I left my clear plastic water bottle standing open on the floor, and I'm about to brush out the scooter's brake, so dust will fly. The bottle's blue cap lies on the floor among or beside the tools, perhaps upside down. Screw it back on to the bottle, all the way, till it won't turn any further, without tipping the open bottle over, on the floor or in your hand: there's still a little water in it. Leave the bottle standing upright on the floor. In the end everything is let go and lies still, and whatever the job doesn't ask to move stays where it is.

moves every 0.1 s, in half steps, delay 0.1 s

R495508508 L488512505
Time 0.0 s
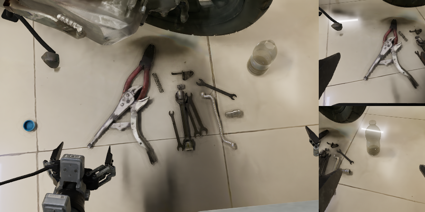C574 R589738314471557577593499536102e629649182 L458738301508556582600497492102e441666154

R492516517 L475524508498496500500
R487526531504500502500 L459542513498494502491
R485534539 L450550516498492502491e480524526
R485536539504502502500 L448554516498492502493e476522528
R482538541504502502500 L450552516498494502491
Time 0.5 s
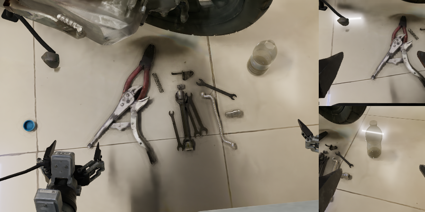C574 R586743319471555578593499536102e629655185 L451745303505557582600497496095e440669157

R482540543506500503500 L450554516498494500493
R482540545 L446554518498494500495
R482540545504500502500 L444554517498492502492
R480540544504502502500 L444554517498492502493
R482540543504502502500 L446554518498492502495
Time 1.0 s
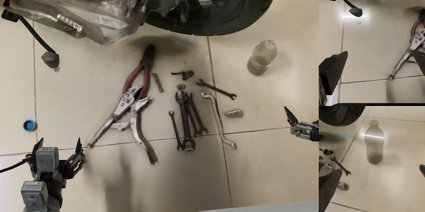C574 R581753331470551580594499535102e624669194 L438758308500558581600497502083e437676164

R480540544504500502500 L446554516496494502492
R482542545506500503500 L446554518496494500493e485524537
R482540545 L444554517498492500495
R482544543504500502500 L444554517498492502492
R480540544 L446556516498492502493
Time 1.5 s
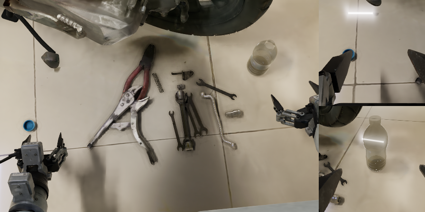C574 R577763341470547583594500535102e617680203 L425771312495560580600498508073e435682173

R482542543504502502500 L446552516498492500495
R483536539 L451550514498494500492
R487532533502500500500 L457544512498494500493
R490524527502500500500 L465536509498494500495
R492520521 L471528508
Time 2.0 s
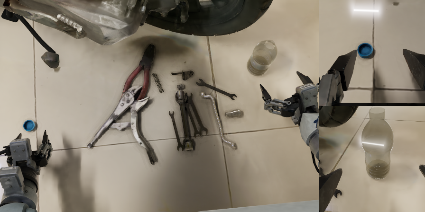C574 R573771350470545584594500534102e610688213 L414783316490561579599498514062e435688181

R491518515502500502500 L477522506498498500500
R493512511 L484516505
R495510510 L486512505500498502500
R495506510 L486512503
R495506510 L486514503498498500500
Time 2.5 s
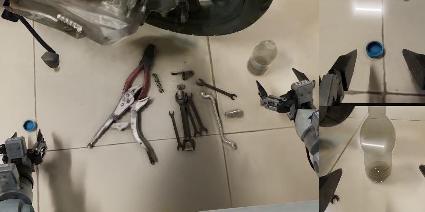C574 R572775353469544585594501534102e608691216 L410787317489561578599498515062e434689185

R495506508 L488512503
R495508508502500500500 L490510503
R495506508 L490510501500498500500
R496504504 L492506501
L496502502
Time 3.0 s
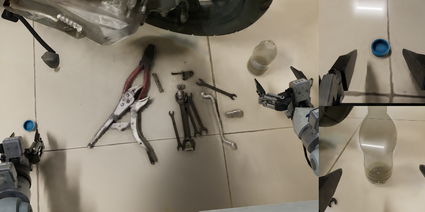C574 R571776355470543585594500534102e606692219 L408789318488562578599499517062e434691187

hold
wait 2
R495506512500500500495 L502506504500500500494
R492512521500500500495 L505512508500500500494
R487518539502500500493 L506522519500500500490
R486522543500500500495 L506528521500500500493
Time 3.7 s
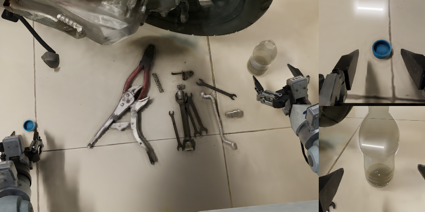C574 R570778358469543585594500534098e604693222 L407791319487561578598498517056e434691189

R489520539 L504526520
R493516532500500500492 L503520514
R494516526500500500492 L503516512
R494514522500500500494 L501512508
R494510518 L503510506
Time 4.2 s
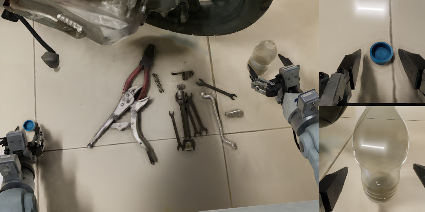C574 R567782367469542585594500534088e600696231 L407796324487561578598499518051e435694195

R495508514 L503510506
R497506508 L506508504
R497504510 L504506504e489498507
R497506512 L504506504e487498507
R495506514 L500506504
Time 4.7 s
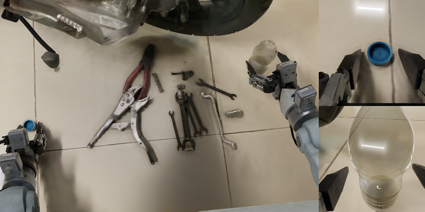C574 R566783370469542585594500534087e598697234 L408797325487561578598498518051e435695198

R497504508500500500460 L500504502500502502460
R500502502500500500460 L502502500500502500460
R500500498500500500460 L502502498498500500460
R500500498500500500460 L502502498498500500471
R500500500500500500460 L502502498498500500471
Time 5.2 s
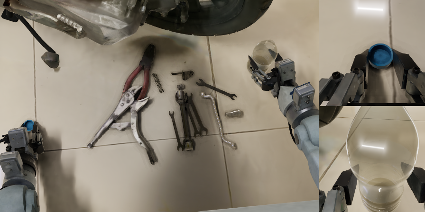C574 R565784371469542585594500534059e597697236 L407798326487561578598498518030e434695198

R500502500500500500460 L502502498500502500471
hold
hold
hold
hold
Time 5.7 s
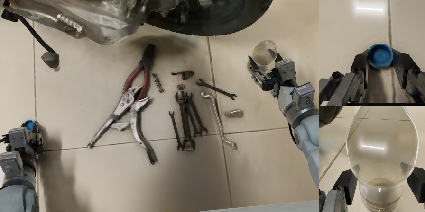C574 R565784371469542585594500534059e597697235 L408798326487561578599498517030e434694198

R500492498 L501494494
R500486498 L501486488
R500478478500496500490 L502468480
R503472460500494500490 L500450476
R505482438500492500490 L508448479502500498490
R500490428502490500490 L515452483
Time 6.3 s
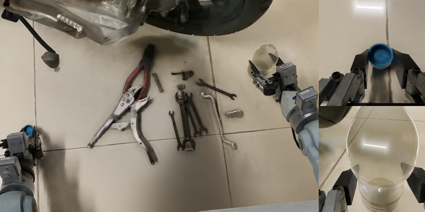C574 R565781367467543584593501536059e600696231 L408794321488562577599498517030e433692192

R502496434502492500490 L515460489500500498490
R502496434500492500490 L531464495497504490490
R502494432500490500490 L548464498495506484490
R501494438500492500490 L548464502497506486490
R501496436500492500490 L556466505497506484490
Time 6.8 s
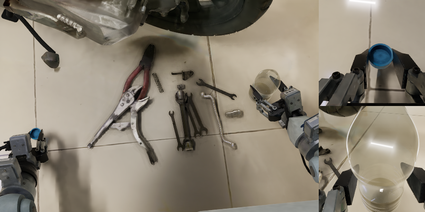C574 R565781348460543581590500545059e607691218 L417785317496566575599490514030e432688184

R500492432502490500490 L562468503496506480490
R503496436502490500490 L558468505496506482490
R504498434500492500490 L558468505496508482490
R502496432500490500490 L564466505496508480490
R499496436500490500490 L558468505495506484490
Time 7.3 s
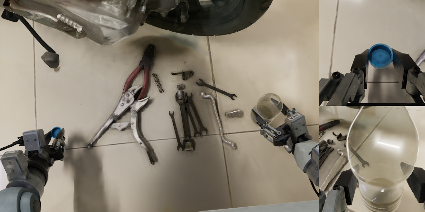C574 R564780331453543577586501552059e612686209 L433780317512570570596474510030e432687182

R501496436500492500490 L560470505495506484490
R500494432502490500490 L566468506496508480490
R502496434500490500490 L564470505496508480490
R503502442500492500490 L562470507496506482490
R500502450502494500490 L568468506496506480490e475496512
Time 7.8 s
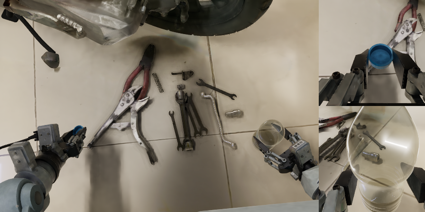C574 R564781315447543573581501558059e616681202 L448774316528571564591459506030e431687183

R502506456500494500490 L564468507496506482490e467492513
R502512472 L560474503495508484490
R503514490 L568470506496508480490
R502512498 L562472505496508482490e474496520
R500508502 L562470507496508482490e466494525
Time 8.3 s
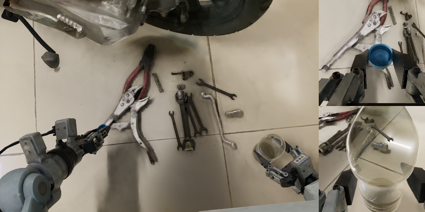C574 R564783307445543571579501561059e616679200 L465769316544569558582443504030e427687186

R500504502e486508497 L564472503494508481490
R500504502e486508495 L562472503496506482490
R504502502500500500530 L562470505496506482490e476498526
R504502500500500498530 L568470504494508479490e467496533
R504502500500500498526 L558476505495508484490
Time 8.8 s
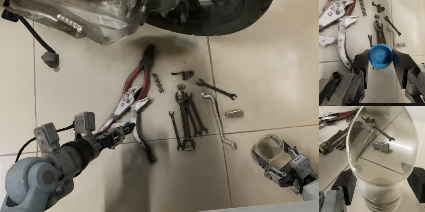C574 R563784307444542571579501562069e614681200 L481762316559563551571430504030e422687192

R504498502500500500510 L562476503496508482490
L566474502494506479490e485504533
Re491504493 L562474505494506481490e475498538
R504488496e495496484 L558478501493508483490
R507476491 L564476501494508481490
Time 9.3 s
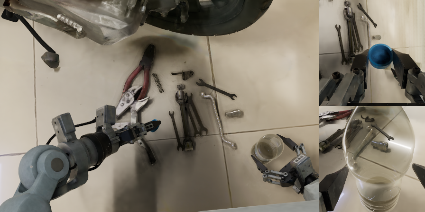C574 R564784307444543571579500562087e614680199 L496757315572555543559419504030e419688199

R507474487 L562476503496506482490e491504535
R513456485 L562476503496506482490e488502541
R518440477 L562476501494508481490
R518436475 L560476503494506481490
R509432483 L560474505494506481490e496504542
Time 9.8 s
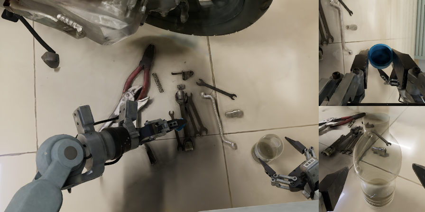C574 R568774303444543571579501561087e619673193 L512751315583544535545411506030e418689208

R503426490 L562476501494506481490e494502548
R501422494e521450468 L560478501496508482490
R498422496502498502500e518454473 L564478501494508479490
R494422499504498504500 L570474504492506479490
R492432503 L560476503493506483490e504504550
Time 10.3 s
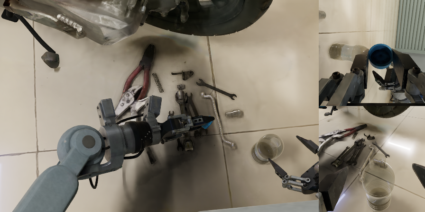C574 R569757301444542571579501561087e625662186 L528745314591530527529405510030e420692218

R480448504505496512491 L562476501494508481490e506502553
R469456507508492521491 L564478501494508479490
R475472508508492519493 L556482503493506483490
R471476512510490521488 L542486502495504488490e505498541
R465476513512490525490 L530488505499502492490e495494540
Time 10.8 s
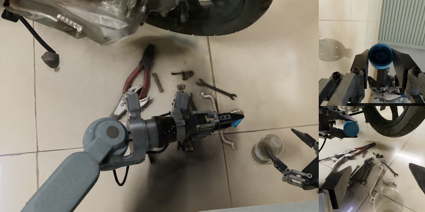C574 R563745303435529570575508566078e626660187 L543739314597516520514402515030e424693228

R475486512508494519492 L520494502498502496490
R479490508507494517488e470538503 L508496501
R479488506507494517490e464540501 L502498504e482486527
R485486513507496515493 L502496504e475480534
R489488511507496511500
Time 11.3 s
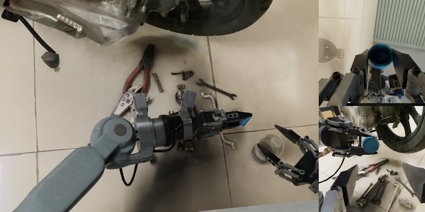C574 R556741304428514568569515571062e621668189 L547738314597513519510402517030e422692234

R487492507505496508500e470528499
R490496503501498506500e465524491 L500498502e484484527
R494496505503500506495 L500498502e477478536
R494492505505498506495
R490492505503496508500
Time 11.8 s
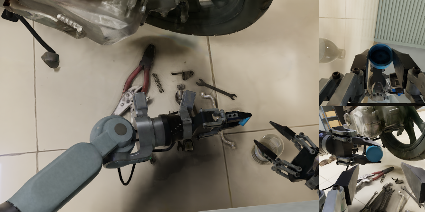C574 R554738306425506566566518573059e616674190 L547738314597514518511402516030e418688239

R492494503503498506500e468522497 Le483480531
R496498502e469518491 Le483480531
hold
hold
hold
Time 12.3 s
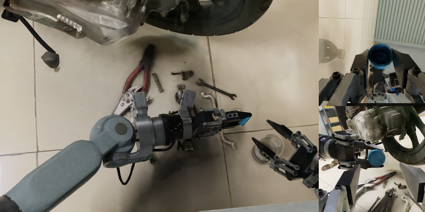C574 R552737306424501565564519574056e612677190 L547738314597514518511402516030e416686243

hold
hold
hold
hold
hold
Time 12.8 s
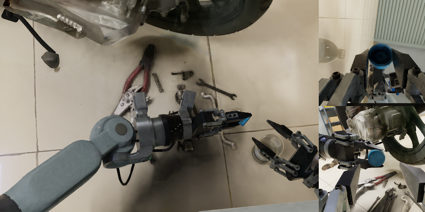C574 R552737306424501565564519574056e612677190 L547738314597514518511402516030e416686243

hold
R491500507
R483500513
R474498520500500500494
R470498520500498500494e468522501
R470496520500498502495e464524501
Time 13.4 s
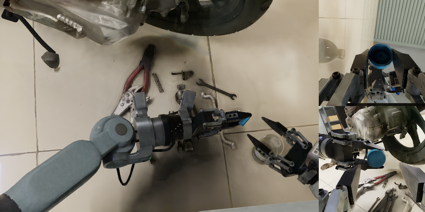C574 R549738309424502565564519574053e610679191 L547738314597514518511402516030e416686243

R485494517
R489494513
R487496511
R485496513
R485496511e476512500
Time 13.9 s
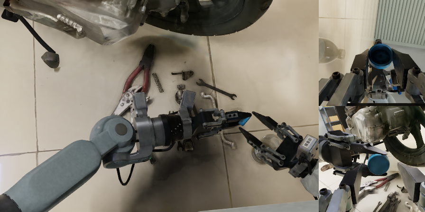C574 R545738312424502565564519575050e606682192 L547738314597514518511402516030e416686243

R489498509e474512496
R491496509
R493496509
R494498505502502500460
R496498502502500500460
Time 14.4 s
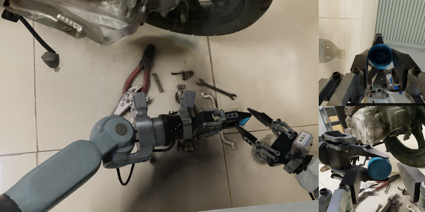C574 R543738314424501565564519574045e602685192 L547738314597514518511402516030e416686243

R498498500500500500460
R500498502500500500471
R500498500500500500471
R500498500500500500471
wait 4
L500500500500500500523
L500500500500500500523
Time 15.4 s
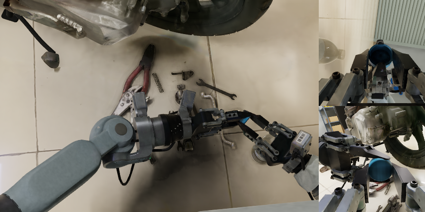C574 R542738314424501565564519575029e601685192 L546738314597514519511402516030e416686243

L500500500500500500521
L500500500500500500507
hold
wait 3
L484498497
L468496495
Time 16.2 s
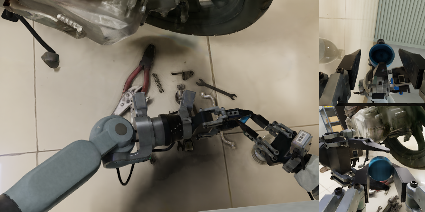C574 R542737314424501565564519575029e601685192 L546738314597514519511402516052e416686243

R504504498495500494490 L451498490506502503511
R508506497491500487490 L443498487510502503511e453464504
R515504493486498479490 L467512487521504508511e469472513
R519506492480496472490 L497526486531506513505
R521504492479496468490 L517526483533508511506
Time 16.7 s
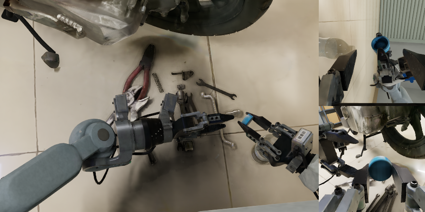C574 R544740313425516564566519573029e606681190 L537739312597516518516401504063e408680243

R519502492479496468490 L515530485533508511500
R517500489481496468490 L515532489535508513505
R519502492481496468490 L515532489535508513500
R519502492478496470490 L517528489535508513505
R519502494478496470490 L515530489535508513500
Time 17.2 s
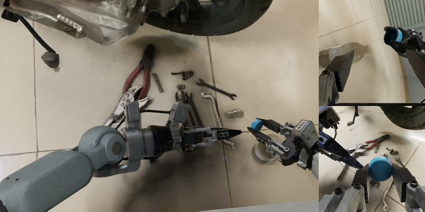C574 R550744311433550555569515571029e616672188 L541747308596521517526408471070e410681245

R519502494479496468490 L517530489535508513506
R517502493479496468490 L515532487535506513500
R514500497481496468490 L515532487535506513506
R514502497480496470490 L515532485535508513500
R516502497480496470490 L517532485535508513505
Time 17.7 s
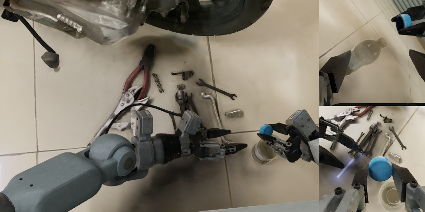C574 R556747308448575541571511570029e624669194 L544753306595527518532424444077e412683247

R518502500481496468490e672344723 L517532487535508513500e516514495
R532516483473492460490e642318767 L515532489535508513505e517514493
R540522473470492457490e576332765 L515532489535506513500
R554524477468494453490e527344755 L515532489535506513506
R576524480466498447490e492342762 L517532483533508513500
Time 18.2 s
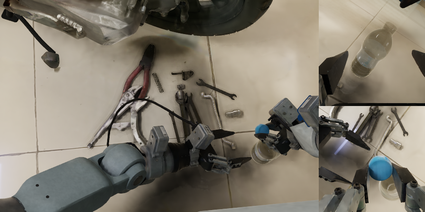C574 R553747307462589525569509572029e647648236 L548761303592532522535455418084e416685247

R602538483461500436490e456332779 L515534485533508513505
R632552487458502424490e423326793 L515534485535508513500
R649546497466504427490e424330753 L509522491519504508506
R666534510476502430490e432330711 L505508492504500500505
R675522525485504437490e442338664 L500502500
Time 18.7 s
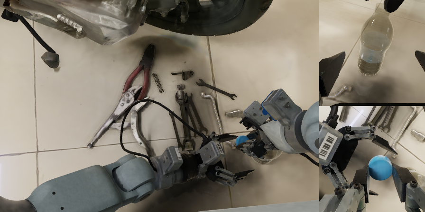C574 R544751301468594509567516573029e644641264 L552767300590535525533479408091e420687247

R662510534494504447490e452358618
R628506535497504460490e457394585 L506518501510502505500
R570506524498500476490e463440557 L510530501517504508500
R519508510497498490490 L510532497516504505500
R506506504497498494490 L506528499514502505500
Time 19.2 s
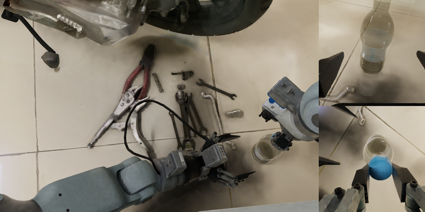C574 R566755304498600500570501571029e633619288 L553771300590535526532488406094e422688248

R506504504e471478532 L502520498508502505500
R502502504500482498490e467466537 L504514498504502502500
R503500506502464498490 L504514500506502503500e513510491
R503500506502458498490 L504516500506502503500e515510491
R502498502500460500490e461464533 L504516502504500500500
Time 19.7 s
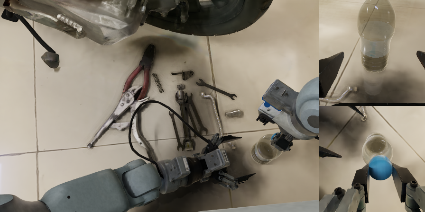C574 R566756304500600500558501582029e627614295 L555775300589536527530496405094e425690248

R502498502500460500490e450456540 L504516504506500501500
R505498506502470498490 L502512502
R506500504502442498490 L500508500
R502500504500406500490e413446551 L500504498
R504498502500394498490e391438557
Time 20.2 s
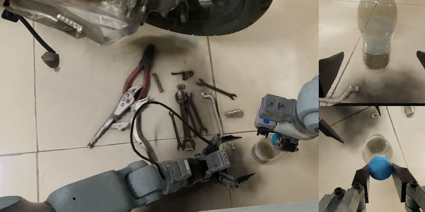C574 R566756303499600500515501599029e616605303 L555777300589536528530499405094e428691247

R512498505502392496490
R512500501500392496490
R510498501500392496490
R508498503500394498490e420476519
R508498501500394498490e437484513
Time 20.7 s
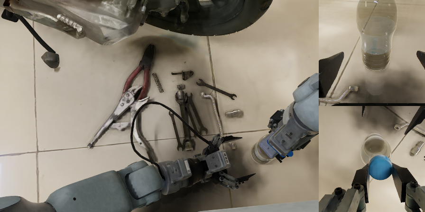C574 R566756304499600500426500567029e590594314 L555778300589536528530499405094e428691247

R506500503500394498490
R504500502500392498490
R506498503500392498490e457494504
R508498501500394498490e482496500
R502500502500396500490
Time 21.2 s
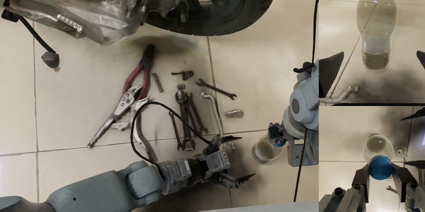C574 R567756304500600500403500474029e574592316 L555778300589536528530499405094e428691247

R500500500500394500490
R504500500500392498490e458498500
R506500499500392498490e478500500
R500500498500442500490
R502500496500486500490
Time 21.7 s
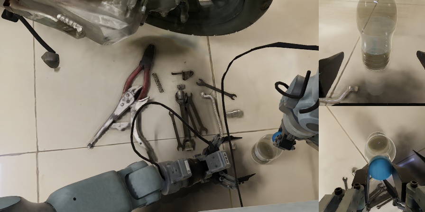C574 R567756305499600500462500408029e564591316 L555778300589536528530499405094e428691247

R502500496
hold
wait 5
L512504505
L523510510
L539516517500500500495
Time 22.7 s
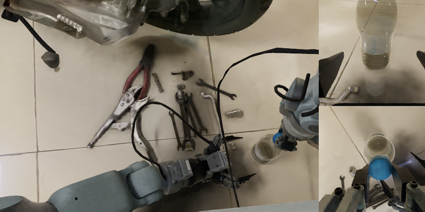C574 R567756304499600500465500406029e563591316 L557778300589536528530498405094e430692248

L540520519500500502495
L534518521500500502495
L527516516500500500495
L521514514500500500495
L517512511500500502495
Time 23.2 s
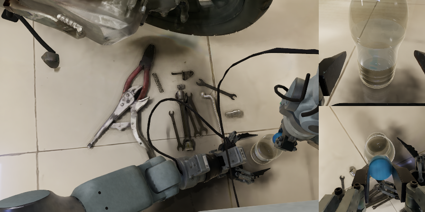C574 R567756304499600500465500406029e563591316 L566782303589536527530499405087e440695250

L513508511500498502495
L511506509500498500495
L507504507500500500495
L507504507500500500495
L509506507500500500495
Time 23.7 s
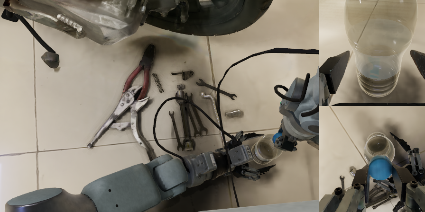C574 R567756304499600500465500406029e563591316 L569783305589536528530499405080e445695251

L513504509500500500495
L507502507500500500495
L499500506500500500495
L498500504500500500495
L497500506500500500495
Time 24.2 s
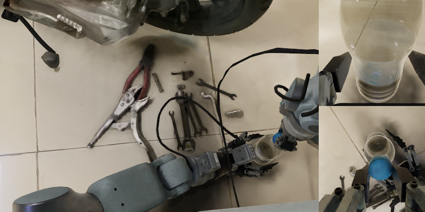C574 R567756304499600500465500406029e563591316 L572785305589536527530499405072e448696252

L497498506500498500495
L500498504500498500495
L500498502500500500495
L498500502500500500495
L500500502500500500495
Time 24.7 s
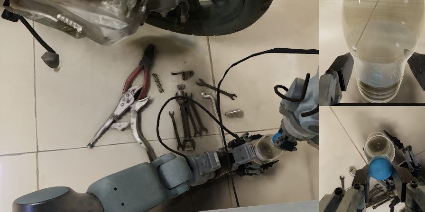C574 R567756304499600500465500406029e563591316 L572784306589536528530499405065e448696252

L498500502500500500495
L498502500500500500495
L500500500500500500495
L500500500500500500495
L500500500500500500508
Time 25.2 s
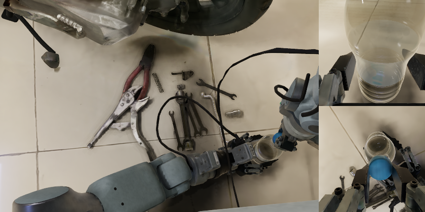C574 R567756304499600500465500406029e563591316 L572784306589536528530499405061e448696252

hold
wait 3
R498502498
R499504494
R497506494e548508502
R498508496e564510501
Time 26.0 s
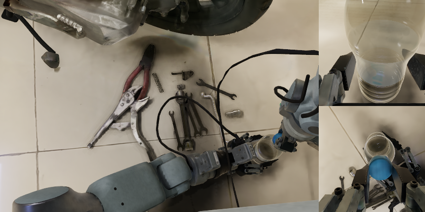C574 R567757304499600501465500406029e563592316 L572784306589536528530499405060e448696252

R496512500
R496516504
R500518504e550522500
R500516504e566524498
R496514504
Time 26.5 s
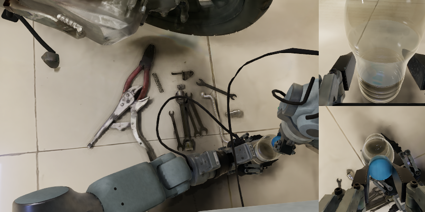C574 R567760303500600500466500406029e575596317 L572784306589536528530499405060e448696252

R496516504
R502516500e536522497
R502512500e545520496
R500506500
hold
